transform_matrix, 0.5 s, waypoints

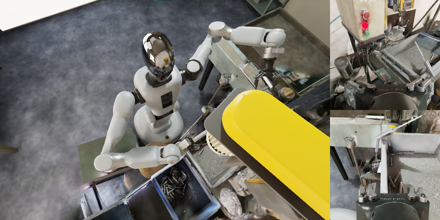R 357 100 125, -6 76 -64, 100 10 2, 65. L 295 582 293, 71 -39 -58, -49 -87 -2, 102. Camera 449 -196 1212, -32 16 -93, 45 89 0
right matrix: -0.074 0.995 -0.062 0.357 0.639 0.095 0.763 0.100 0.765 0.016 -0.643 0.125; gripper: 0.065
left matrix: 0.494 -0.494 0.715 0.295 -0.303 -0.869 -0.391 0.582 0.815 -0.023 -0.580 0.293; gripper: 0.102

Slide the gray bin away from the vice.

right matrix: -0.070 0.995 -0.077 0.343 0.642 0.104 0.760 0.127 0.764 0.004 -0.645 0.087
